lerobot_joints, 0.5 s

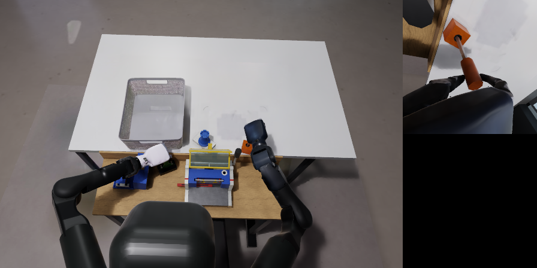R joints -45 -38 26 -3 -69 5 49, 566 -276 166, 38 -19 -90, 86 43 27, 24, tips -18 99 164, -19 141 179, -22 93 113, -40 97 114, -58 100 109. L joints -63 42 -90 14 40 -1 15, 500 103 20, 37 -3 -93, 36 -92 18, 22, tips -11 112 155, -12 159 164, 3 107 105, 22 112 108, 41 115 108. Camera 29 -47 1141, 48 -1 -88, 2 -100 2
{"right_j1.pos": -45.1, "right_j2.pos": -37.6, "right_j3.pos": 26.0, "right_j4.pos": -3.2, "right_j5.pos": -69.2, "right_j6.pos": 5.2, "right_j7.pos": 49.3, "right_grip.pos": 31, "right_thumb_x.pos": -17.8, "right_thumb_y.pos": 99.1, "right_thumb_z.pos": 164.3, "right_index_x.pos": -18.6, "right_index_y.pos": 140.8, "right_index_z.pos": 178.9, "right_middle_x.pos": -21.8, "right_middle_y.pos": 92.9, "right_middle_z.pos": 113.3, "right_ring_x.pos": -40.2, "right_ring_y.pos": 97.2, "right_ring_z.pos": 113.7, "right_little_x.pos": -57.9, "right_little_y.pos": 99.6, "right_little_z.pos": 108.7, "left_j1.pos": -63.0, "left_j2.pos": 42.2, "left_j3.pos": -90.5, "left_j4.pos": 13.7, "left_j5.pos": 40.5, "left_j6.pos": -0.5, "left_j7.pos": 15.2, "left_grip.pos": 28, "left_thumb_x.pos": -11.3, "left_thumb_y.pos": 111.7, "left_thumb_z.pos": 155.0, "left_index_x.pos": -11.7, "left_index_y.pos": 158.9, "left_index_z.pos": 163.6, "left_middle_x.pos": 2.7, "left_middle_y.pos": 107.1, "left_middle_z.pos": 105.1, "left_ring_x.pos": 22.4, "left_ring_y.pos": 112.0, "left_ring_z.pos": 107.6, "left_little_x.pos": 40.7, "left_little_y.pos": 114.7, "left_little_z.pos": 108.5}

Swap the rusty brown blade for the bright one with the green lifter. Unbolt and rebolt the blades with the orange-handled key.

{"right_j1.pos": -44.9, "right_j2.pos": -37.7, "right_j3.pos": 26.3, "right_j4.pos": -2.9, "right_j5.pos": -68.5, "right_j6.pos": 5.1, "right_j7.pos": 49.2, "right_grip.pos": 0, "right_thumb_x.pos": -17.8, "right_thumb_y.pos": 98.6, "right_thumb_z.pos": 164.5, "right_index_x.pos": -18.6, "right_index_y.pos": 140.1, "right_index_z.pos": 178.7, "right_middle_x.pos": -21.8, "right_middle_y.pos": 92.9, "right_middle_z.pos": 113.3, "right_ring_x.pos": -40.2, "right_ring_y.pos": 97.2, "right_ring_z.pos": 113.7, "right_little_x.pos": -57.9, "right_little_y.pos": 99.6, "right_little_z.pos": 108.7, "left_j1.pos": -63.0, "left_j2.pos": 42.2, "left_j3.pos": -90.5, "left_j4.pos": 13.7, "left_j5.pos": 40.5, "left_j6.pos": -0.5, "left_j7.pos": 15.2, "left_grip.pos": 0, "left_thumb_x.pos": -11.3, "left_thumb_y.pos": 111.6, "left_thumb_z.pos": 155.1, "left_index_x.pos": -11.7, "left_index_y.pos": 158.6, "left_index_z.pos": 163.6, "left_middle_x.pos": 2.7, "left_middle_y.pos": 107.1, "left_middle_z.pos": 105.1, "left_ring_x.pos": 22.4, "left_ring_y.pos": 112.0, "left_ring_z.pos": 107.6, "left_little_x.pos": 40.7, "left_little_y.pos": 114.7, "left_little_z.pos": 108.5}
